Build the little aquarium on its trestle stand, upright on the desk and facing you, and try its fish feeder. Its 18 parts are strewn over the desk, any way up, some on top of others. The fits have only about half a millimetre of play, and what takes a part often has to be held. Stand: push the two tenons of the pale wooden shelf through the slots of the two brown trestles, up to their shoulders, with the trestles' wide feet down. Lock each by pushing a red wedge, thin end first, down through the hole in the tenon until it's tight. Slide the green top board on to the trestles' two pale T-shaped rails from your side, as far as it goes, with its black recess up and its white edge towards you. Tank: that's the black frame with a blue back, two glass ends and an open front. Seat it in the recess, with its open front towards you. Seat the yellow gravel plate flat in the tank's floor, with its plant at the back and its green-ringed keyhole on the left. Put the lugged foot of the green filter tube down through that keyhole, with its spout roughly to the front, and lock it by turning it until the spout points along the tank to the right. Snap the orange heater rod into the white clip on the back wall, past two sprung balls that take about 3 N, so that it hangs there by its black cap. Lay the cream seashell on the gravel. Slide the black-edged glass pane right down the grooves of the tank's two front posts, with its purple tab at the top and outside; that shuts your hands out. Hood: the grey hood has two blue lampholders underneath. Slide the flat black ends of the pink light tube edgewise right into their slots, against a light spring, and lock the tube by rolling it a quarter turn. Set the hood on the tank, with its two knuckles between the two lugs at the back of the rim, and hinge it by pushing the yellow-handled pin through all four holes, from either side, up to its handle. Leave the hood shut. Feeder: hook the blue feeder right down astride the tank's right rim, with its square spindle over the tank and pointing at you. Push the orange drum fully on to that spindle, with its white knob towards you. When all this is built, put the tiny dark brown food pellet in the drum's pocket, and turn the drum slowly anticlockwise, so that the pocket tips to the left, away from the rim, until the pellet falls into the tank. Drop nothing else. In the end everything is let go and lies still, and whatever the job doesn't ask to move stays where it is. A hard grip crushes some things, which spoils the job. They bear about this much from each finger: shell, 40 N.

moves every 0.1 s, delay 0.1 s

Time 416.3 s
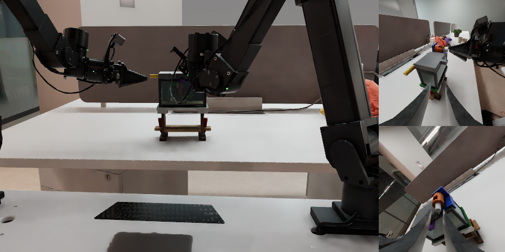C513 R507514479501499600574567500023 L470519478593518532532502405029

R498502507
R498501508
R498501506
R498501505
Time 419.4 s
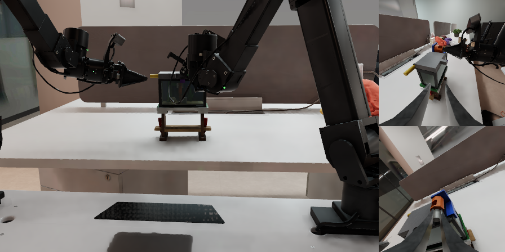C513 R507514483499499600588547501013 L470519478593518532532502405029

R500501500500500479490
R500500500500500479490
R500500500500500479490
R500500500500500480490
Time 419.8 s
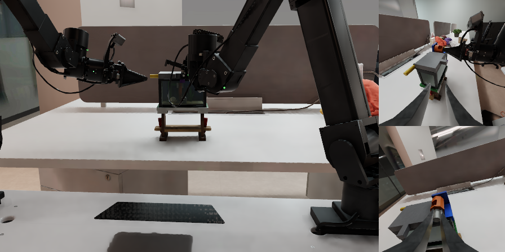C513 R506514483499499600597524501013 L470519478593518532532502405029

R500500500500500480490
R500500500500500479490
R500501500500500479490
R500501500500500479490
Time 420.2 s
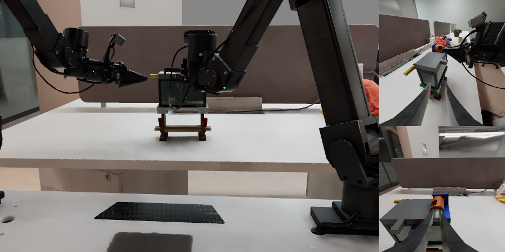C513 R506514483498500600600500502013 L470519478593518532532502405029

R500500500500500481490
R500500500500500482490
R500501500499500483490
R500501500499500483490
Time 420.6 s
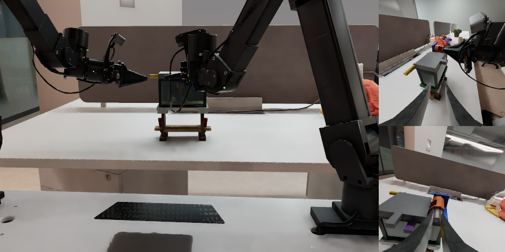C513 R506514483498500600598478502013 L470519478593518532532502405029

R500501500499500483490
R500501500500500483490
R500501500500500482490
R501501500500500482490
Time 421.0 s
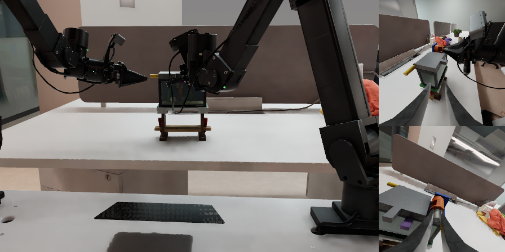C513 R505514483498500600591459502013 L470519478593518532532502405029

R500500500500500483490
R500500500499500483490
R500501500499500483490
R500501500499500483490
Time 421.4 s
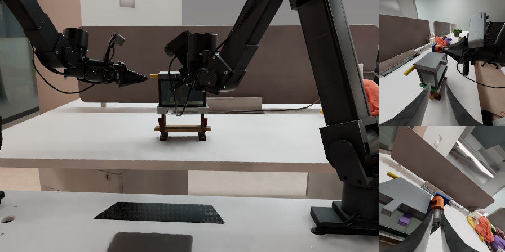C513 R505514483497501600581441503013 L470519478593518532532502405029

R500501500500500483490
R500501500500501483490
R500500500500501483490
R501501501500501483490
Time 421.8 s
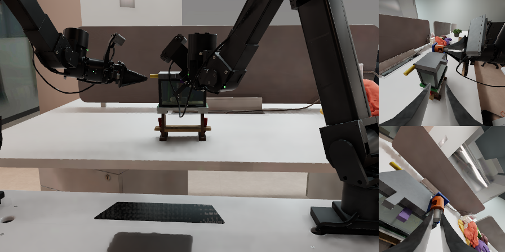C513 R505514483497501600568426503013 L470519478593518532532502405029

R502501501500501483490
R501500501500501483490
R501500501500501484490
R501501501499501484490
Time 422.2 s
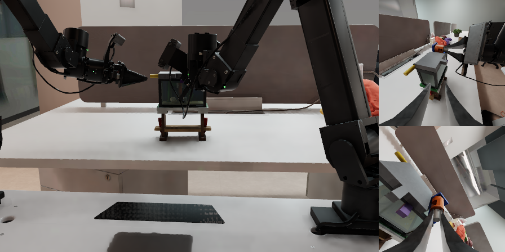C513 R505514483497501600551414502013 L470519478593518532532502405029

R501501501499501483490
R501501500500501483490
R501501500500500483490
R501500500500500483490
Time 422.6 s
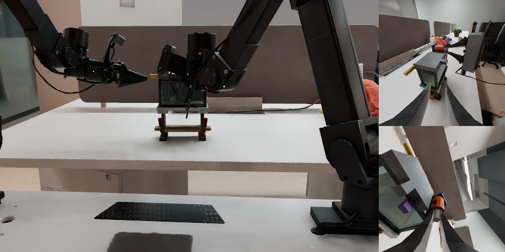C513 R505514483498502600536407503013 L470519478593518532532502405029

R500500500500500483490
R500500500500500483490
R500500500500500483490
R500500500500500483490
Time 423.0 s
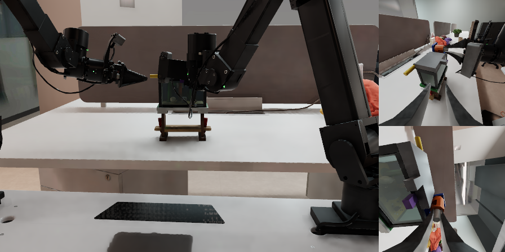C513 R505515483498502600516401502013 L470519478593518532532502405029

R500500500499500484490
R500500500500501484490
R500501500500501483490
R501500501500501483490
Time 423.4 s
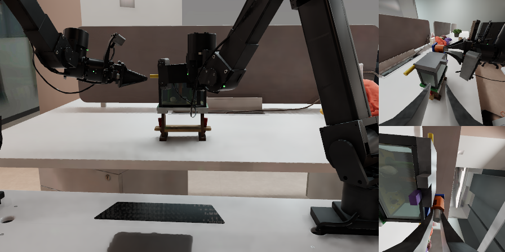C513 R505515483498502600494400502013 L470519478593518532532502405029

R502500501500501483490
R502500501500501483490
R501500501500501489490
R501500501500501495490
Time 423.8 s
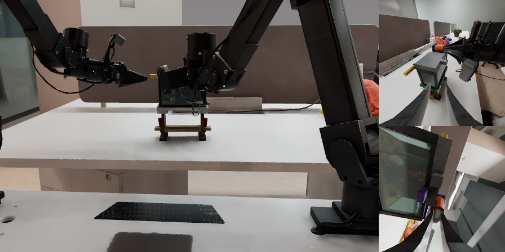C513 R505515483498503600476403502013 L470519478593518532532502405029

hold
hold
hold
R501500501
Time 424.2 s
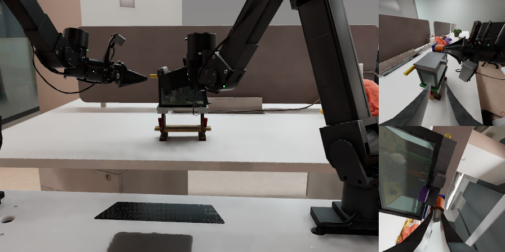C513 R505515483498503600474403502013 L470519478593518532532502405029

R500500502
R500500502
hold
hold
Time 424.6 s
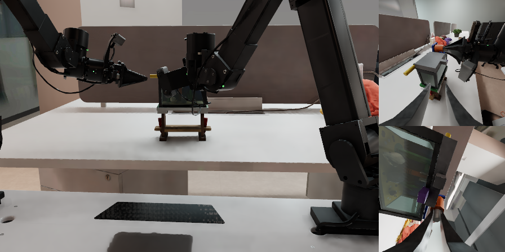C513 R504515483499503600474403502013 L470519478593518532532502405029

hold
R500500501500500500514
R500501501500500500514
R500500500500500500512
hold
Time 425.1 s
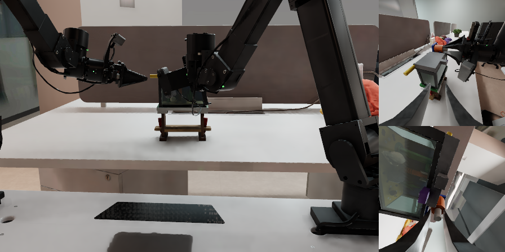C513 R505516483499503600474403503025 L470519478593518532532502405029

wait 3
R500499498
R500499497
R501500493
R501499490
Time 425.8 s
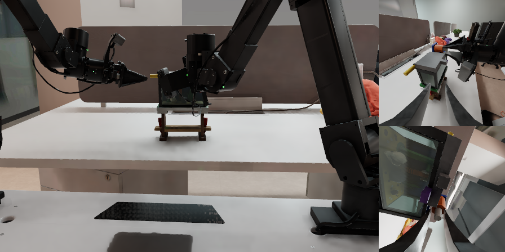C513 R505516483499503600474404503026 L470519478593518532532502405029

R500498486
R500497484
R500497481501499501500
R499498478501498501500
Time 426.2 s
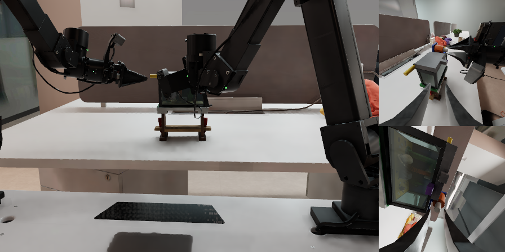C513 R505516477499503600474404503026 L470519478593518532532502405029

R501494476500493507500
R503491476499490512500
R506483482495484526500
R510481487491479535500
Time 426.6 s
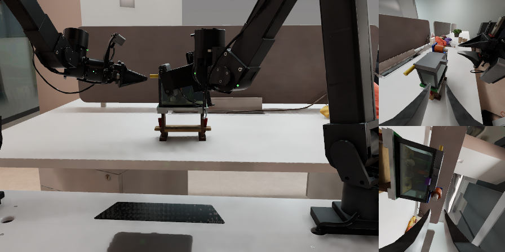C513 R506512468487504599488401502026 L470519478593518532532502405029

R512483491484477544524
R511489493479476548524
R510503493473478548524
R510512493470479547512
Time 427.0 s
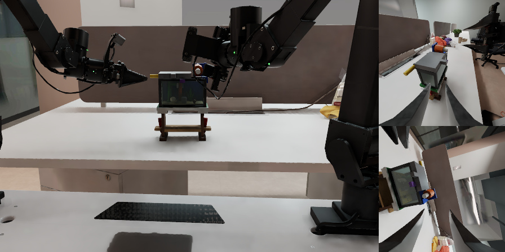C513 R513504466462506592534408520050 L470519478593518532532502405029

R508520492468481543506
R508521492469483540500
R506521493471485534500
R506521494473487529500
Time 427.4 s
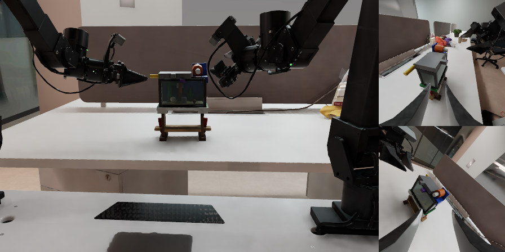C513 R520511465437512577565455561058 L470519478593518532532502405029

R504517494477488524500
R504516494479489521500
R502513495484492516500
R502510496487494512500
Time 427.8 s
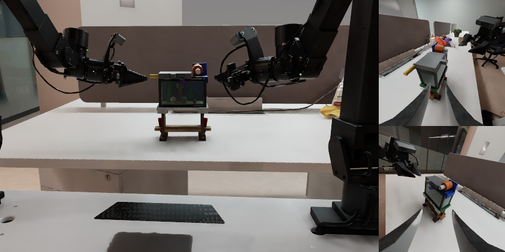C513 R522517465425512565565490576058 L470519478593518532532502405029

R501508497490495510500
R502508497491495509500
R500505497494496505500
R499502498497498502500
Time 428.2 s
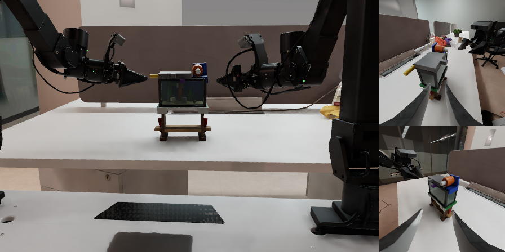C513 R524519464421511561561504579058 L470519478593518532532502405029

R499502498
R499501499
R499501499
R499501499
R499501499
hold
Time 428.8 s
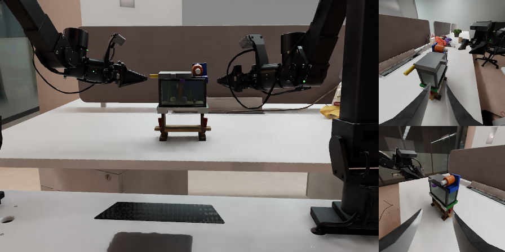C513 R523519464421511560561505579058 L470519478593518532532502405029

hold
hold
hold
hold
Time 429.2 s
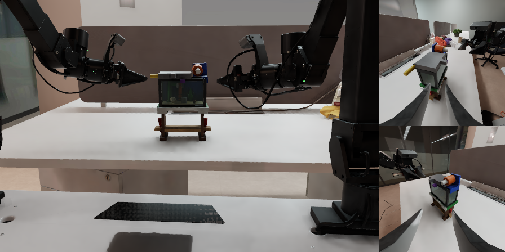C513 R523519464421511560561505579058 L470519478593518532532502405029

hold
hold
hold
hold
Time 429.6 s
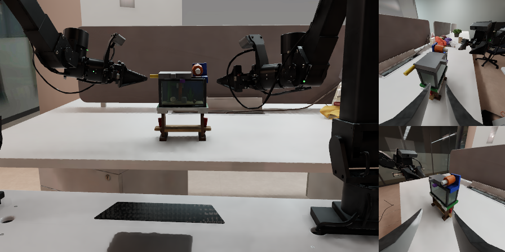C513 R523519464421511560561505579058 L470519478593518532532502405029

hold
hold
hold
hold
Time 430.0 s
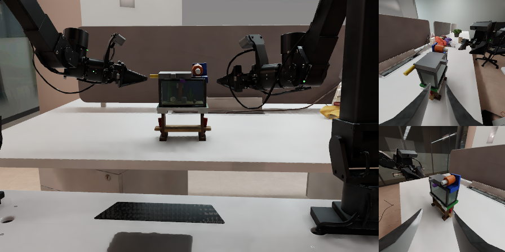C513 R523519464421511560561505579058 L470519478593518532532502405029

done
